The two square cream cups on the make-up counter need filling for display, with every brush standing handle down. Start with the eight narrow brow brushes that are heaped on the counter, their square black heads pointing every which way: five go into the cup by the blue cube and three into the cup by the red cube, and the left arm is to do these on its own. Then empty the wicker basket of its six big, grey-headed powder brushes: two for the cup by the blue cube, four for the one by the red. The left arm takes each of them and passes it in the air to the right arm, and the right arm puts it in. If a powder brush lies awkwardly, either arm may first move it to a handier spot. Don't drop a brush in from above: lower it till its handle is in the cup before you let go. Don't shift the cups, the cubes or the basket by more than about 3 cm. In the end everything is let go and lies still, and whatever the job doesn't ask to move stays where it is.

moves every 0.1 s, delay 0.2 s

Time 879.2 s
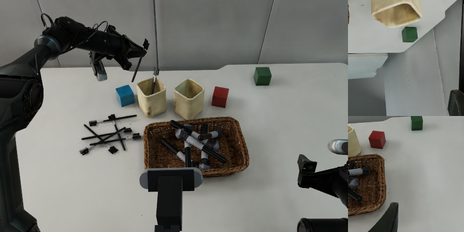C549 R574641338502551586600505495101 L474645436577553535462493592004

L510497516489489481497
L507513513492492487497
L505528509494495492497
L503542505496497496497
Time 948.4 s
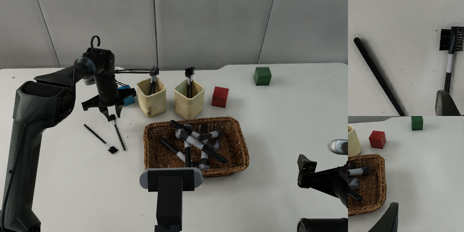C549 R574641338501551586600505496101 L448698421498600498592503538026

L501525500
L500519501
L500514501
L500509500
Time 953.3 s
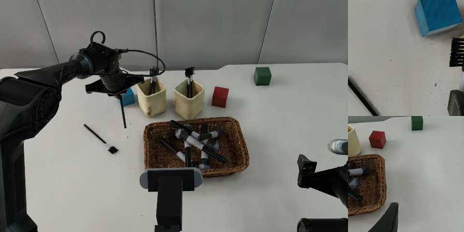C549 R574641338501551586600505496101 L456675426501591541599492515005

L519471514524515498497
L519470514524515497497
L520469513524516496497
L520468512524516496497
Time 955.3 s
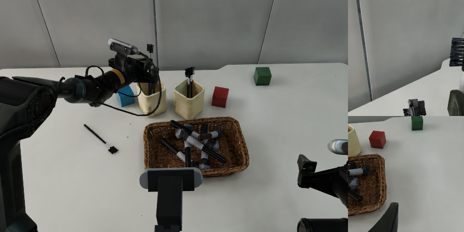C549 R574641338501551586600505496101 L480655438553523581584494447005

L496525501
L496525502
L496522501
L495519501
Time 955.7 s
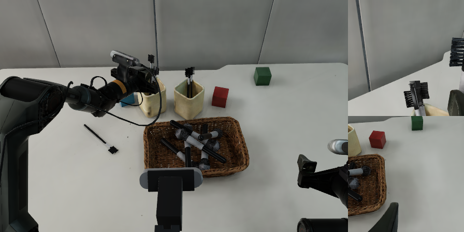C549 R574641338501551586600505496101 L480664438553523581584495446005

L495516501
L495515500
L495514500
L496514500
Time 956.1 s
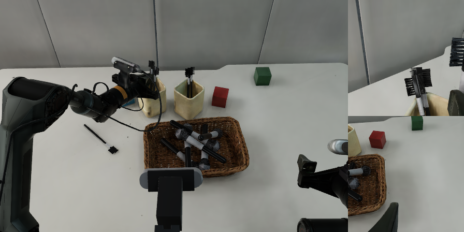C549 R574641338501551586600505496101 L480669439554523581584494446005

L495514501
L495513501
L495510500
L495506501
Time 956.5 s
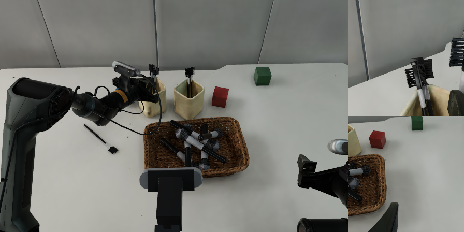C549 R574641338501551586600505496101 L480672438554523581584494446005

L495503501
L495503501
L495503501
L495503501
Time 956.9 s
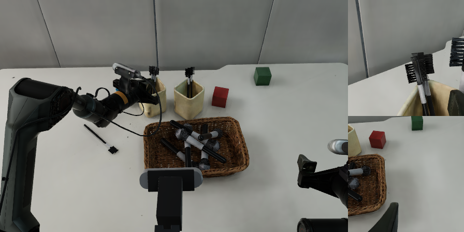C549 R574641338501551586600505496101 L480674438554523581584494446005

L496503500
L497503499
L499502499
hold
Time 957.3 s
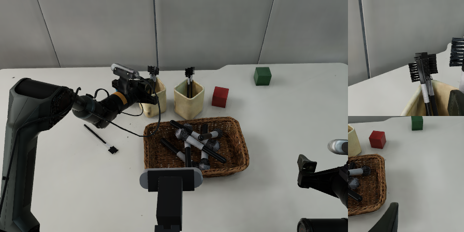C549 R574641338501551586600505496101 L479674439553521582584494447005

hold
hold
L500500500500500500529
L500500500500500500529
L500500499500500500520
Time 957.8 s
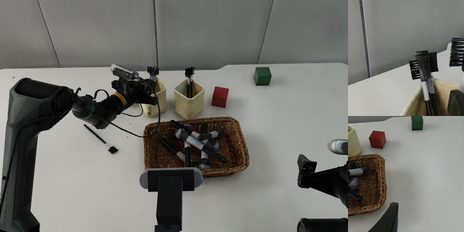C549 R574641338501551586600505496101 L479674439553521582584494447008

hold
L495493492
L490485486
L483478478496498500494
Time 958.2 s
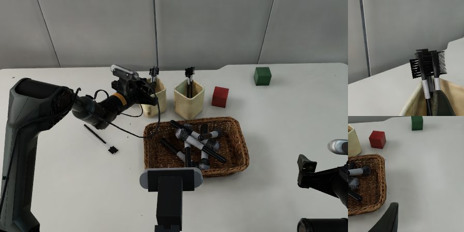C549 R574641338501551586600505496101 L479675438553522582585493447032

L479472475493497499494
L481482478487494498500
L483497483481492498500
L485508487477490498500
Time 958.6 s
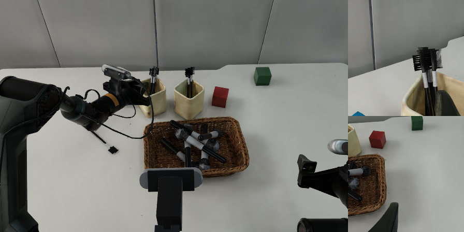C549 R574641338501551586600505496101 L473669432550526582586491450027

L484512488476488498500
L485512487477487497500
L487511485477487497500
L487511484478486497500
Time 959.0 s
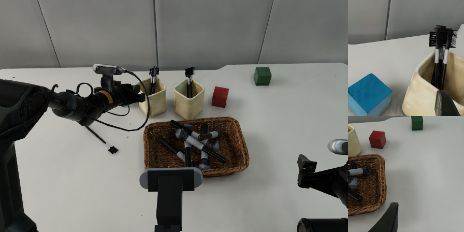C549 R574641338501551586600505496101 L467671428542543580591479464027

L487511484478485498500
L487511484479485498500
L487510485479484498500
L487509486480483498500
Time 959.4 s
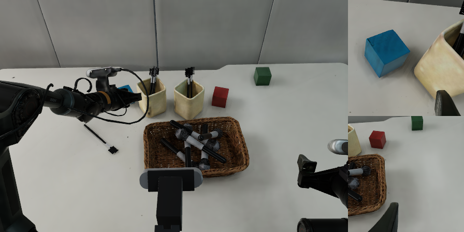C549 R574641338501551586600505496101 L461676423530562573594471485027

L488508486481483499500
L488508485482484500500
L488509484482483500500
L488510483482482500500
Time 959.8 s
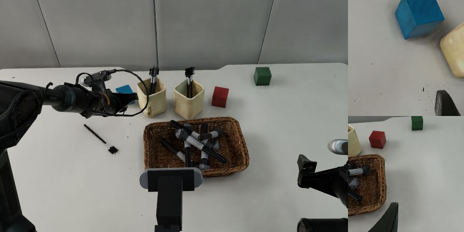C549 R574641338501551586600505496101 L456682419518577562594469511027

L488510483482482501500
L488512483482482502500
L488515481481481503500
L488517480481481503500
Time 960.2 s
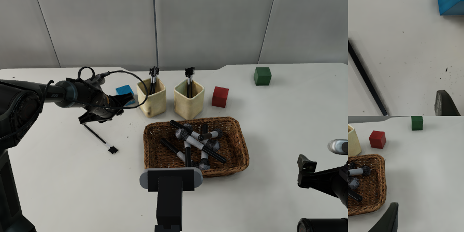C549 R574641338501551586600505496101 L451686414507587548590474534027

L488516480482482504500
L492511485487487503500
L494508487489488503500
L495507489490489503500
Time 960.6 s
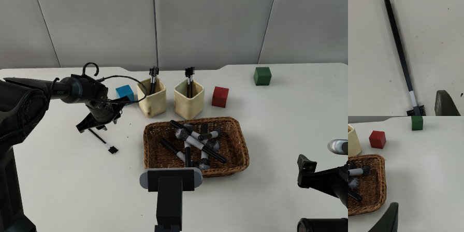C549 R574641338501551586600505496101 L446691408496595531582485555027

L496506490491490503500
L496506490491491503500
L498503492494494503500
L498503492494495503500
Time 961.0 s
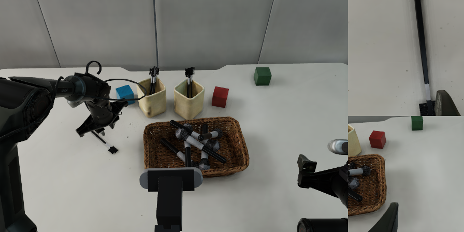C549 R574641338501551586600505496101 L444694406492597522576492565027

L498503492494494503500
L497503492493493503500
L497503492494494503500
L499501494496496502500
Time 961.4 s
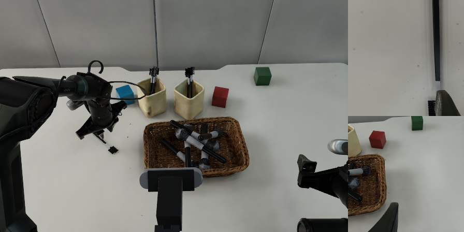C549 R574641338501551586600505496101 L443695404488598516572497570027

L500500496497498502500
L501499498
L501498498
L501498498
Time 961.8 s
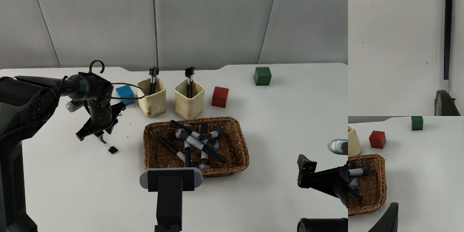C549 R574641338501551586600505496101 L442696403487598512569500572027

L501498497
L501499498
hold
hold
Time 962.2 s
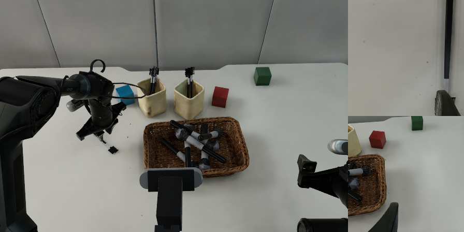C549 R574641338501551586600505496101 L442696402486598511569502573027

hold
hold
R496496504499497500460 L499507501
R492492509499494499460 L498515503
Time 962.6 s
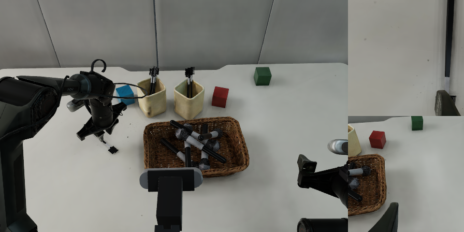C549 R574641338501551586600505496101 L443696402485598510568502573027

R485486517498489498463 L497523504
R480479523499485497482 L496526506
R475476528499482497493 L495524506
R472476530499481498500 L494521505
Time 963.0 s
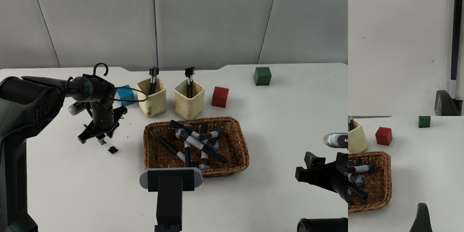C549 R571639341496554584600504502054 L443701402485599508568504573027

R477480526500485498500 L494515504
R476483527500486498500 L494511502
R474484529500485498500 L495509502
R474484528500486499500 L495507501
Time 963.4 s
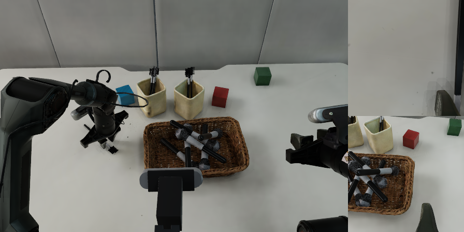C549 R563634349481557580598502521050 L443707403485599509569504573027

R472485530501486499500 L495505501
R470487531501486499500 L495504501
R470489530501487499500 L495503501
R470490530502488499500 L495503501
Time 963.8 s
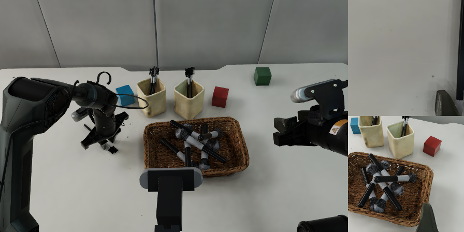C549 R554630358469559575593502537050 L443708403485599509569503573027

R469490531502488499500 L495503501
R471491527502489499500 L495502501
R472493525502490500500 L495503500
R472496524502490500500 L496503499
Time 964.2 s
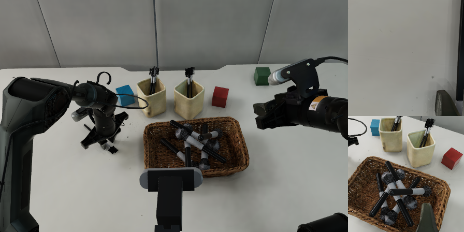C549 R545628368460560569587501549050 L442708403485598510569503573027

R481497517502493500500 L497502499
R489496510502496500500 L497502499
R496496504 L497502499500499500474
R498494502 L497502499500499500474
